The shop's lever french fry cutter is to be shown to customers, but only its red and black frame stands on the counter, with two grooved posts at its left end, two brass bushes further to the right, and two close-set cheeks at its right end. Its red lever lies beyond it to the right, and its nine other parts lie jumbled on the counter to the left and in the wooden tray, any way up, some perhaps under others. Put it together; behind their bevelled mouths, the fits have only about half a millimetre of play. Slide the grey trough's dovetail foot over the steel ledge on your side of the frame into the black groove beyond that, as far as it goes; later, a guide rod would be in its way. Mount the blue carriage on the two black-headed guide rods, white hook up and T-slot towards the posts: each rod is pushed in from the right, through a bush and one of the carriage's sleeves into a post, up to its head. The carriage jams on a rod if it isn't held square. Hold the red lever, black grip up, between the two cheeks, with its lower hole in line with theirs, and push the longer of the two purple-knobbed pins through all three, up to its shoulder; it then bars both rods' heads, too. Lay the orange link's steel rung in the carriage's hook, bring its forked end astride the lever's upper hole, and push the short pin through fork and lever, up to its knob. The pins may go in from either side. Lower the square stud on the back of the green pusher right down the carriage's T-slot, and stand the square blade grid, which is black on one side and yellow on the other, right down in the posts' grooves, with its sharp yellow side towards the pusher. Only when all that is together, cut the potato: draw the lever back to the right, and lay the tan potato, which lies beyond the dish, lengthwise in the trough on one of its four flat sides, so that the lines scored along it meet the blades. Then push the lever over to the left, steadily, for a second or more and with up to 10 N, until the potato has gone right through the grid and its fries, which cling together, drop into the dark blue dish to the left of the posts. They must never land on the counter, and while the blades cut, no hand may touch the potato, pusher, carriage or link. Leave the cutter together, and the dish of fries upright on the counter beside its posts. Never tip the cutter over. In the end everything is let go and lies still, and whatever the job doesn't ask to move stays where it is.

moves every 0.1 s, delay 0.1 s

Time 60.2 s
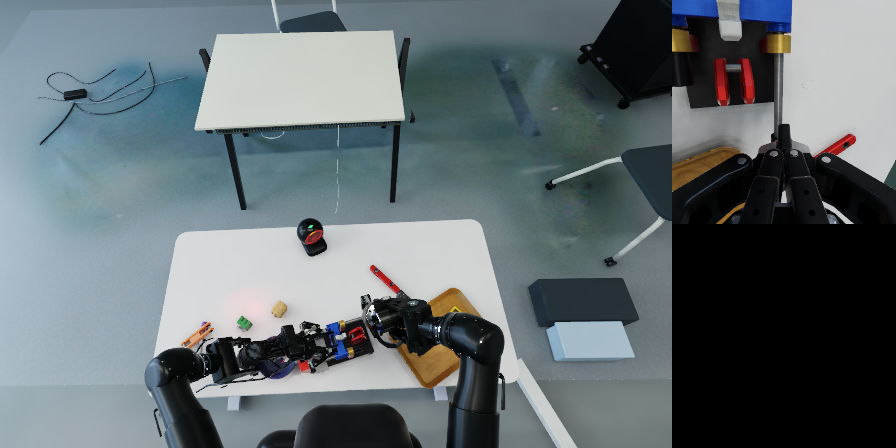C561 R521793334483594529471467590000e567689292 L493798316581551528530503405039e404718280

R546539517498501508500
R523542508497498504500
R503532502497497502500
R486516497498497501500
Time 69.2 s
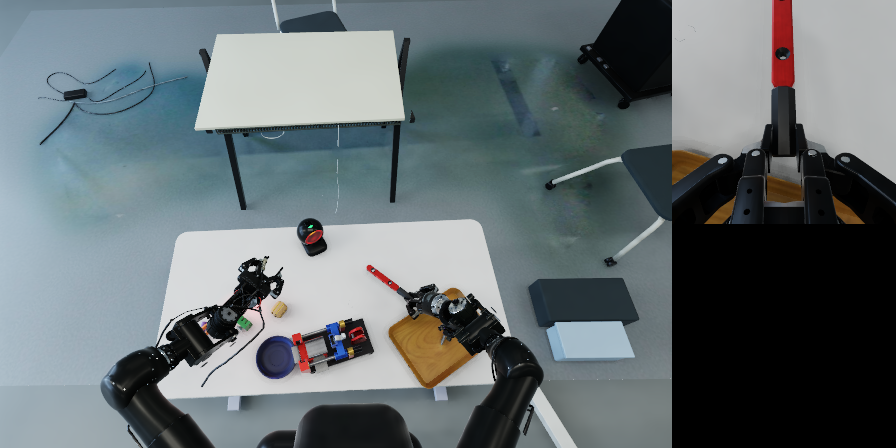C561 R555804354463583543559485579023e593709283 L448764365530552580577536448051e395697273

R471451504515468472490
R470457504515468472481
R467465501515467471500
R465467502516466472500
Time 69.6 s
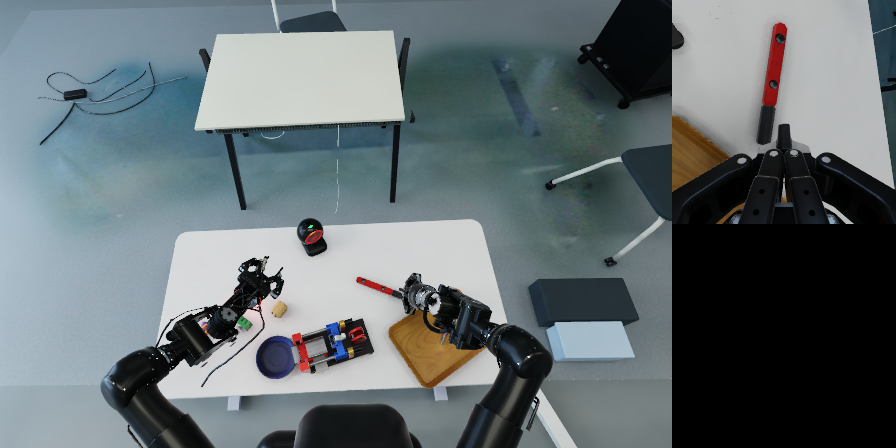C561 R545788354478585548506452588000e588693285 L448764365530552580577536448051e395697273

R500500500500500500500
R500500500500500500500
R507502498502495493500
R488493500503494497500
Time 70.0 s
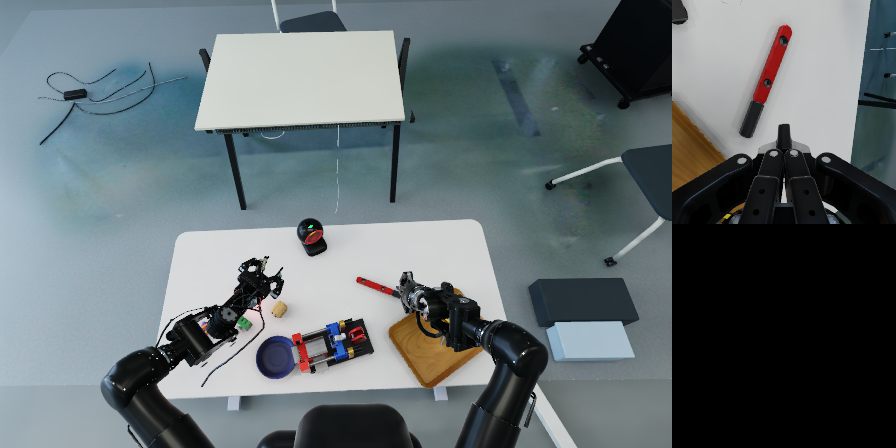C561 R542785354481584550491448585000e585689286 L448764365530552580577536448051e395697273

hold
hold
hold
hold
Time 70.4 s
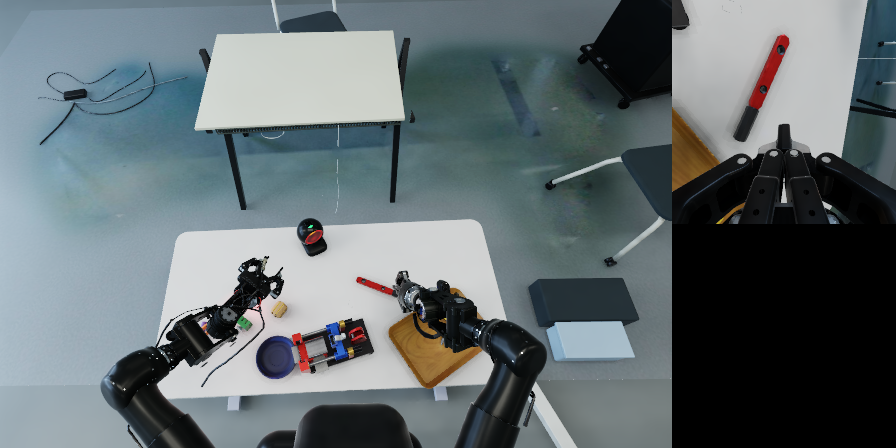C561 R542785354481584551490447584000e584688286 L448764365530552580577536448051e395697273

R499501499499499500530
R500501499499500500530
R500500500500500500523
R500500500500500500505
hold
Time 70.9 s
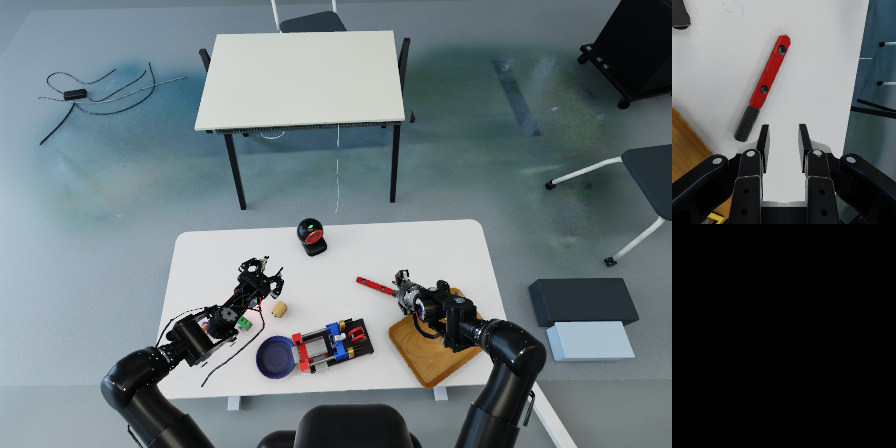C561 R542785354481584550490447584029e584688286 L448764365530552580577536448051e395697273

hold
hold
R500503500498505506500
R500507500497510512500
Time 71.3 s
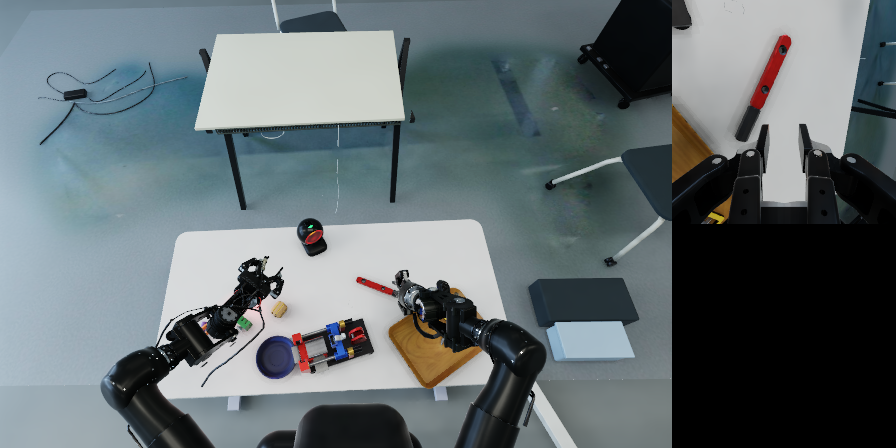C561 R541785354479584550493448585029e585690286 L448764365530552580577536448051e395697273

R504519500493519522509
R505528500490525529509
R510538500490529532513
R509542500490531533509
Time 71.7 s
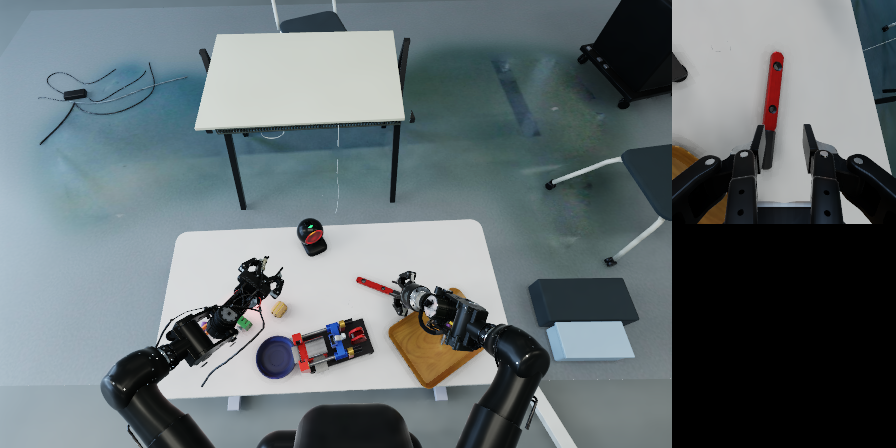C561 R540793356462578550538464585040e590701285 L448764365530552580577536448051e395697273

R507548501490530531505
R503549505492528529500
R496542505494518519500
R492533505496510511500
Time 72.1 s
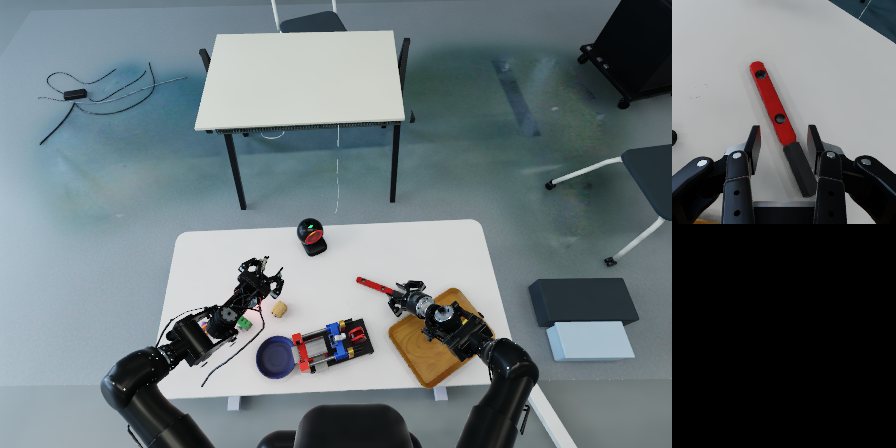C561 R542809358454568557575496566045e591719283 L448764365530552580577536448051e395697273

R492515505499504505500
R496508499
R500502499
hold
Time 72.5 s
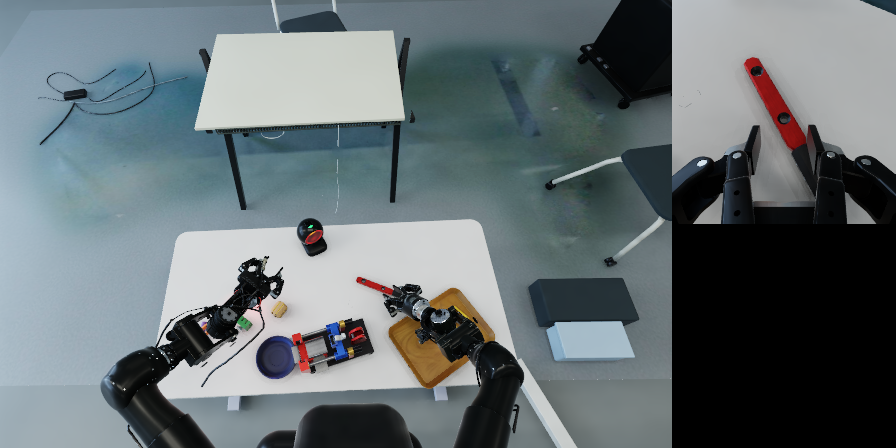C561 R540813360453566558577500563045e587726283 L448764365530552580577536448051e395697273

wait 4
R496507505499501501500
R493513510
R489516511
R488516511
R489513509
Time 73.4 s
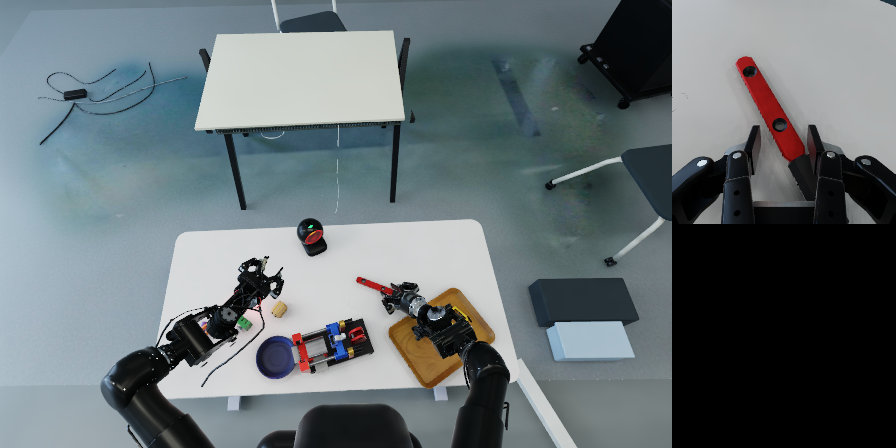C561 R537818364453567558578500563045e581731284 L448764365530552580577536448051e395697273

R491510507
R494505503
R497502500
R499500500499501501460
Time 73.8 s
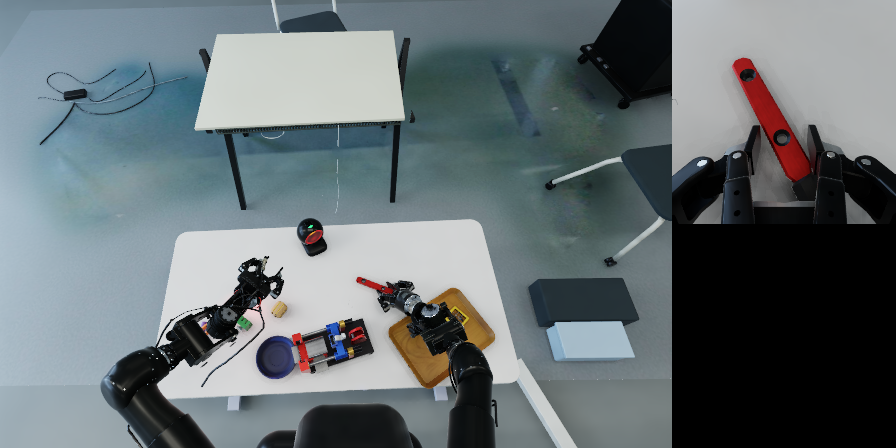C561 R535821366453567558578500563045e576735284 L448764365530552580577536448051e395697273

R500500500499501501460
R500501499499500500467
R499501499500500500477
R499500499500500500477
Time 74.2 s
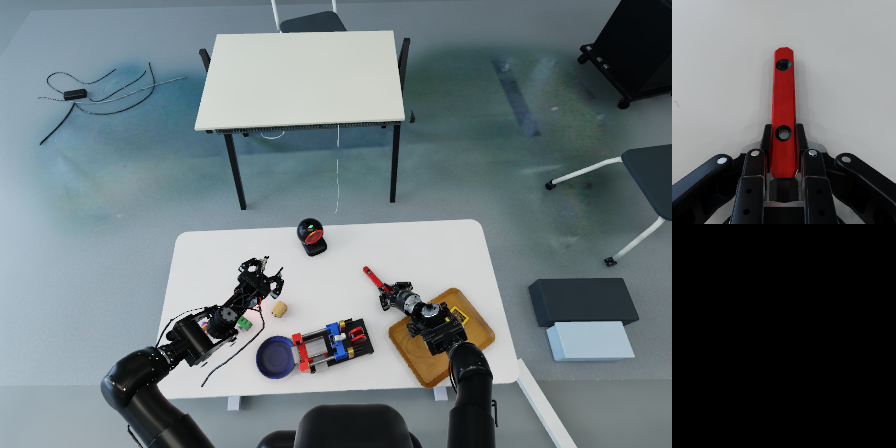C561 R535821366453567558578501562023e576735284 L448764365530552580577536448051e395697273

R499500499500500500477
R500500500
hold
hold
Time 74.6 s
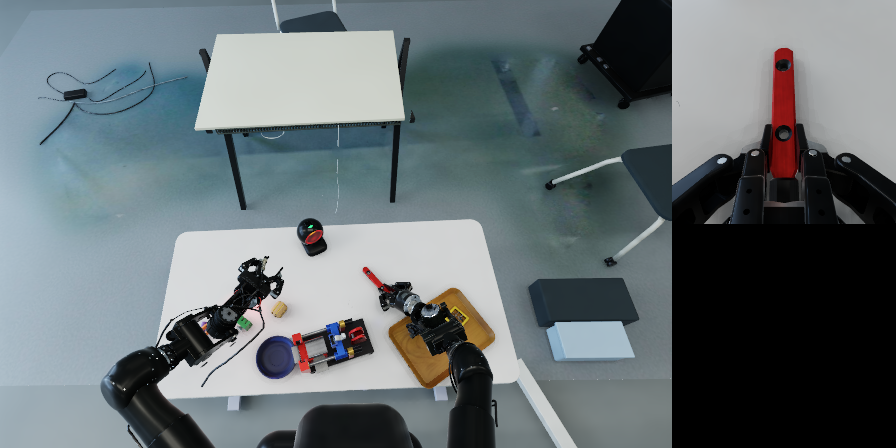C561 R535821366453566558578501563023e576735284 L448764365530552580577536448051e395697273

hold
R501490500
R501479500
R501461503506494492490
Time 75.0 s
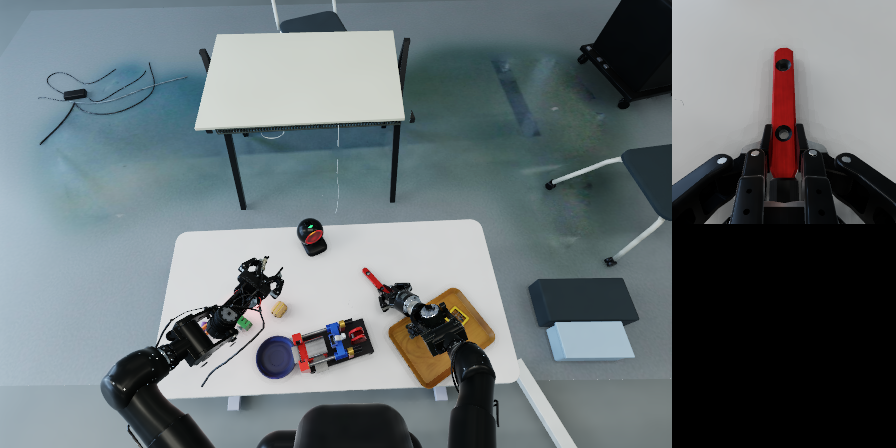C561 R534818364453567557578502563023e578730285 L448764365530552580577536448051e395697273

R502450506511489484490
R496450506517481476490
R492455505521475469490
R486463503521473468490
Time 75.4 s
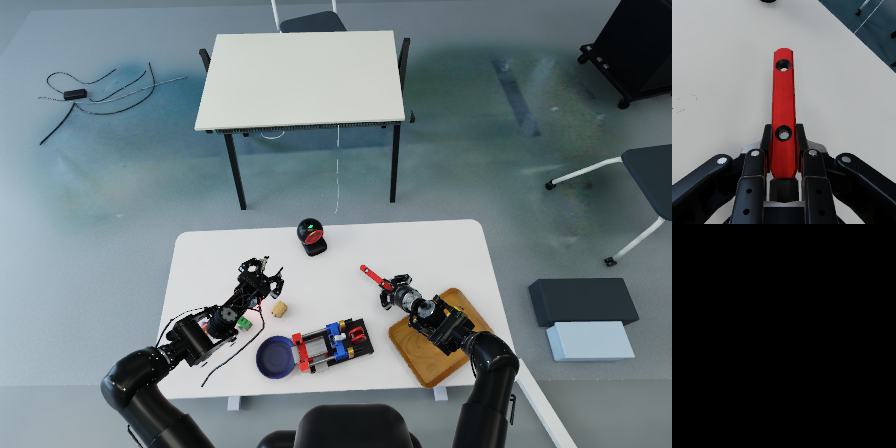C561 R534803364461570560554464576023e583715288 L448764365530552580577536448051e395697273

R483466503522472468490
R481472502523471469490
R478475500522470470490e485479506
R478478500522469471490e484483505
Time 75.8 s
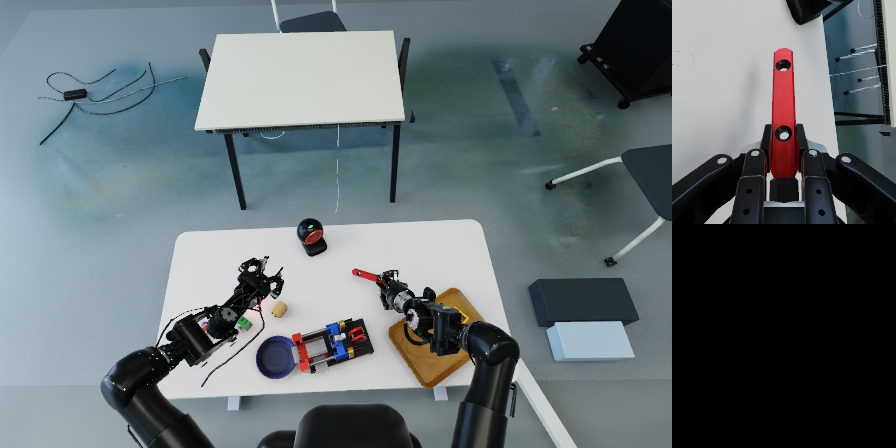C561 R529794364466566567504430571023e578704291 L448764365530552580577536448051e395697273

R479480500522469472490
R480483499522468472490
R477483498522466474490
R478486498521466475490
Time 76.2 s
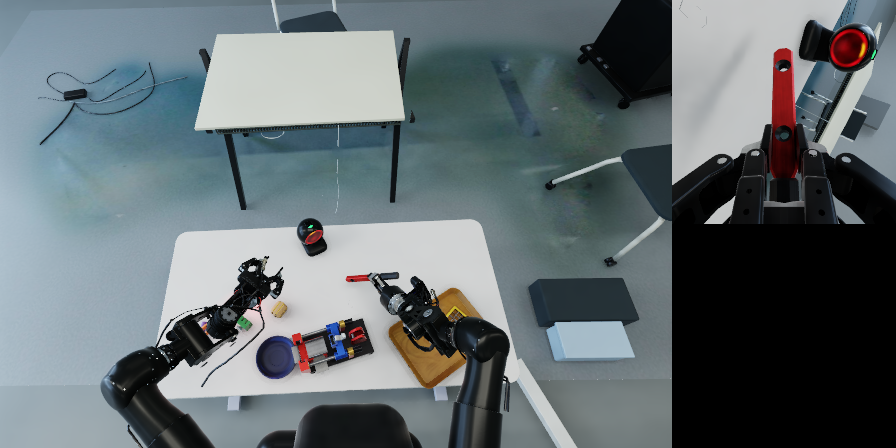C561 R521787363458557570442424527023e570697293 L448764365530552580577536448051e395697273

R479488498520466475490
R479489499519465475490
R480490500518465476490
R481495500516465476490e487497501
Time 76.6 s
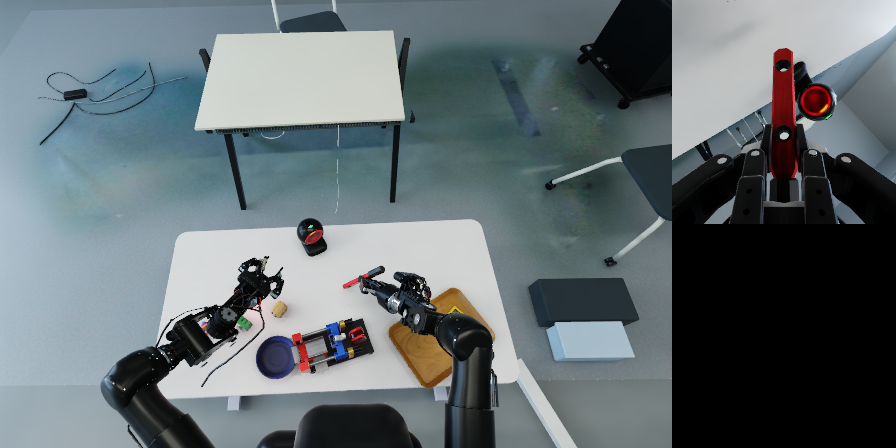C561 R514784361444557561418450472023e561694294 L448764365530552580577536448051e395697273

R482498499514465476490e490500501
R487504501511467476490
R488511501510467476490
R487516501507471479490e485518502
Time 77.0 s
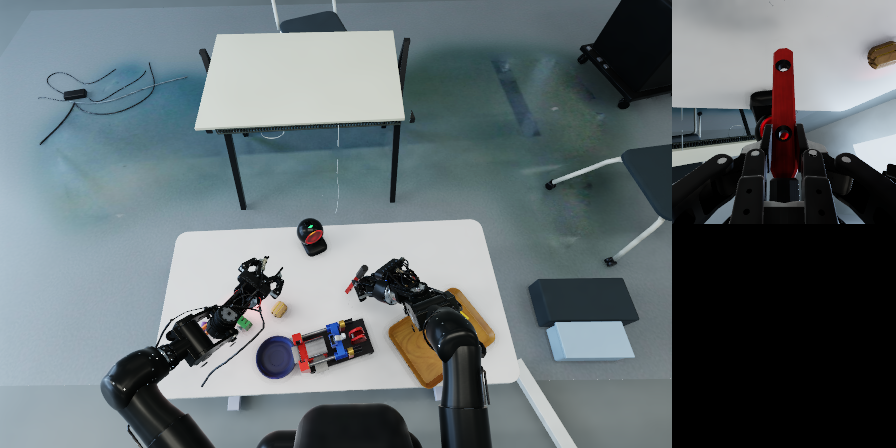C561 R509786360440568542433486427023e556696294 L448764365530552580577536448051e395697273

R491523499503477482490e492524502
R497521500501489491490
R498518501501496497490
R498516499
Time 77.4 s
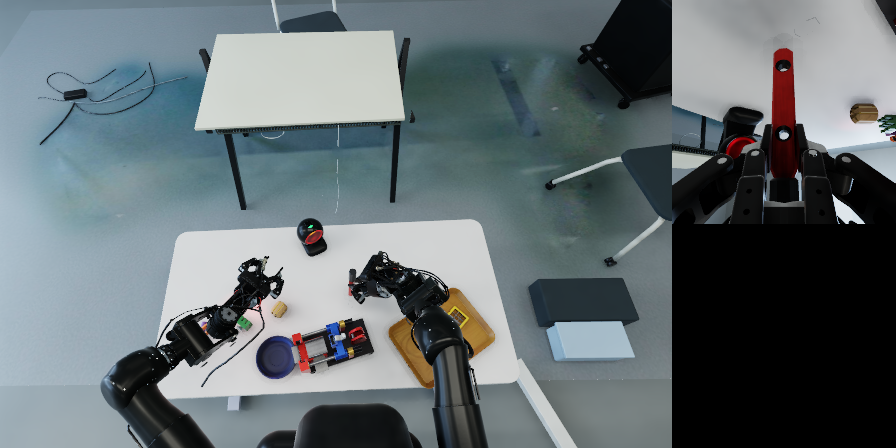C561 R507795360444576532448498414023e552703295 L448764365530552580577536448051e395697273

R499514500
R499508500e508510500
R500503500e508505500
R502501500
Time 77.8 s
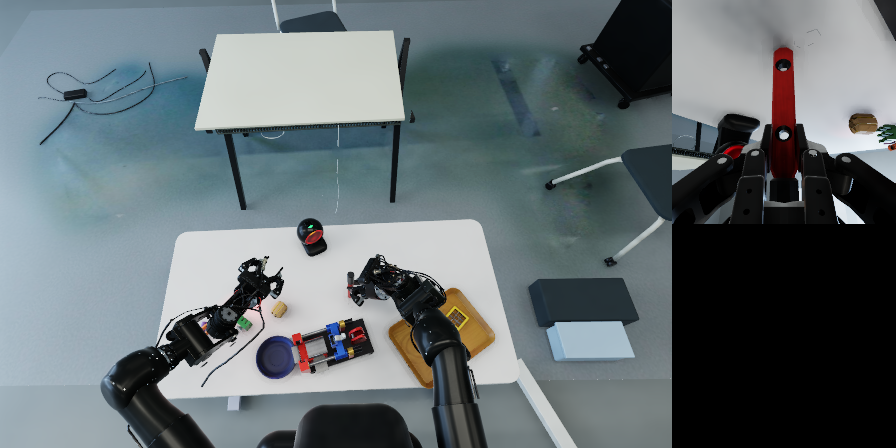C561 R506798360444576532450499414023e553707295 L448764365530552580577536448051e395697273

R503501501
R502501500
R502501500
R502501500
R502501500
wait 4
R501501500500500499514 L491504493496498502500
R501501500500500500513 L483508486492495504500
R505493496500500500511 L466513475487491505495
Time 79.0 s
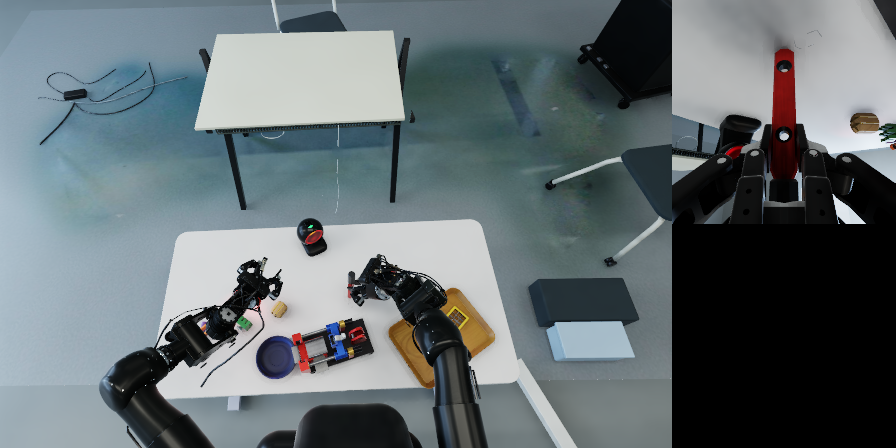C561 R507798360444577532449499414029e554706295 L445766363527556578578535448051e394696271

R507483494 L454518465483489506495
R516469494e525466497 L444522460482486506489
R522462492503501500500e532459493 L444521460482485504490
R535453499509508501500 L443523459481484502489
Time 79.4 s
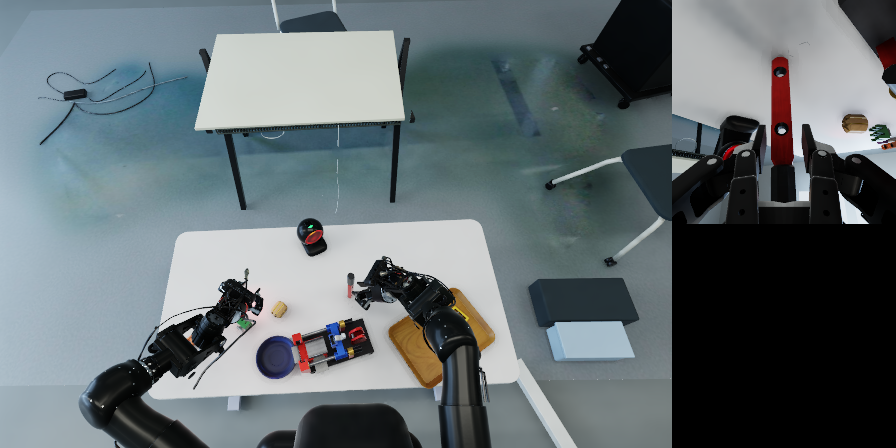C561 R512793355445577531449499414034e559698294 L427775348511575565584528453041e389692264

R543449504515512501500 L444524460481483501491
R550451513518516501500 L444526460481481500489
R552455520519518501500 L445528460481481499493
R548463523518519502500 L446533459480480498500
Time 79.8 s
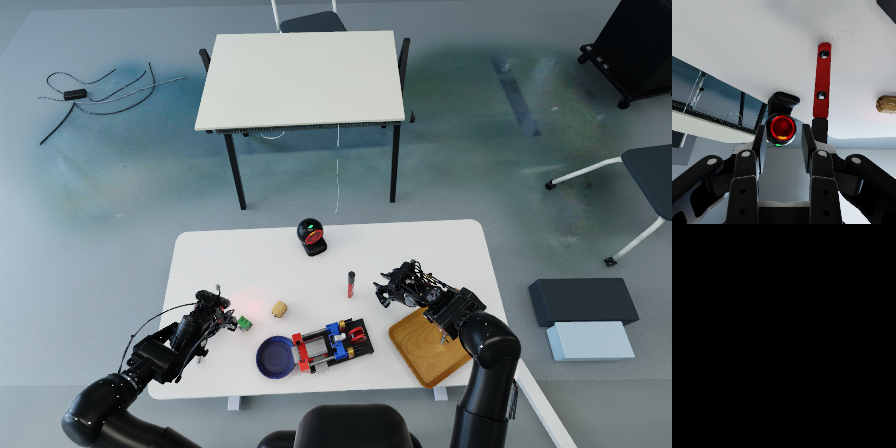C561 R533774360455566560432518429035e572681288 L403787328497592539595515471026e385692258

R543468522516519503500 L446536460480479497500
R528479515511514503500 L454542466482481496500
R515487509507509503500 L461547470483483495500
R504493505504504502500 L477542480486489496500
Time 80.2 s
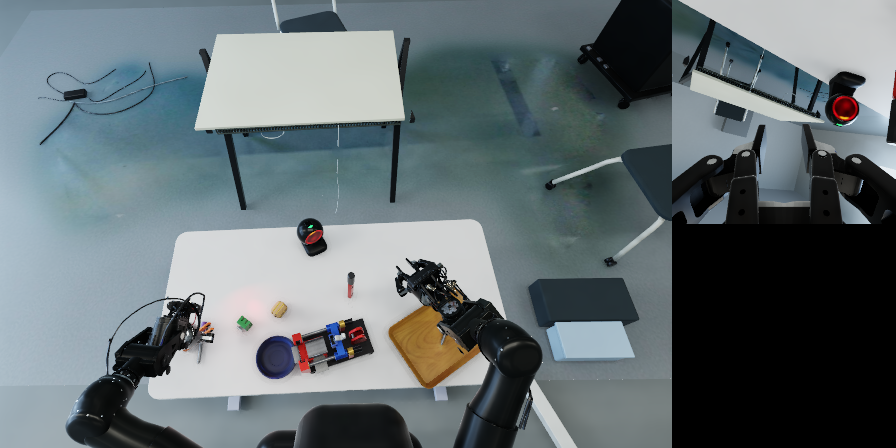C561 R546766367468554578418525449035e578678285 L384803314497599513600503496026e385696260

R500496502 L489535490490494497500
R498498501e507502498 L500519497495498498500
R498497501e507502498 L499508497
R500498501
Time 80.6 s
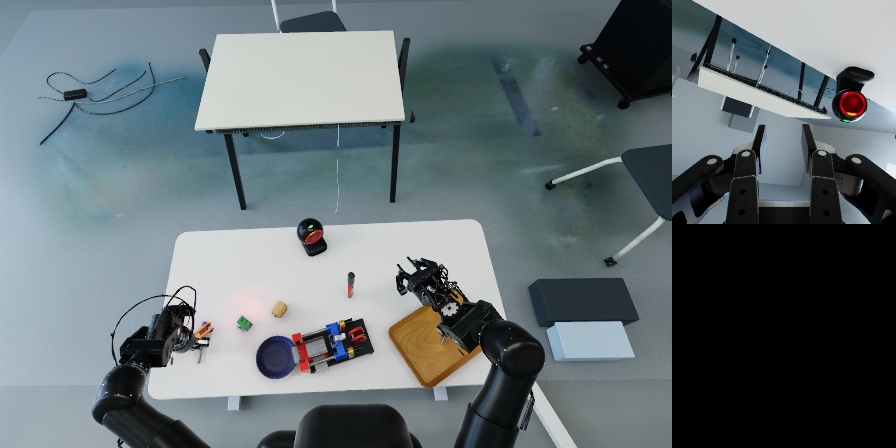C561 R546765367468553579418526450035e578678285 L382811312499600504600500501026e388703266

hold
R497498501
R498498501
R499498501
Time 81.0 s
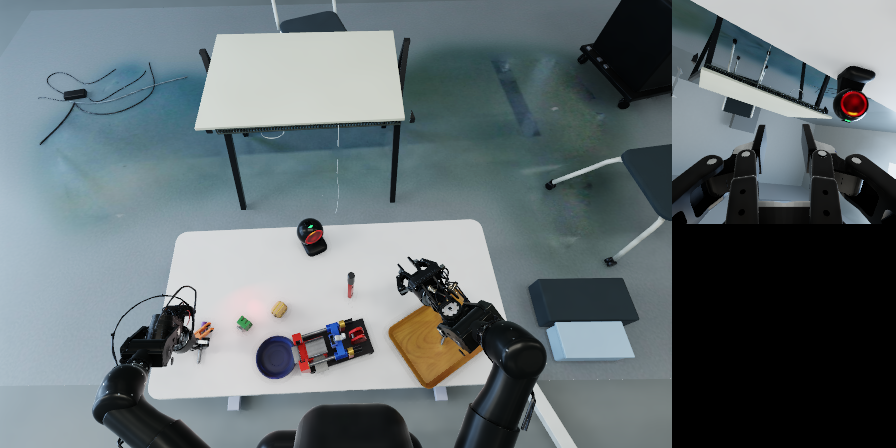C561 R547765367468552579417525450035e579678285 L382811311499600504600501501026e388703266

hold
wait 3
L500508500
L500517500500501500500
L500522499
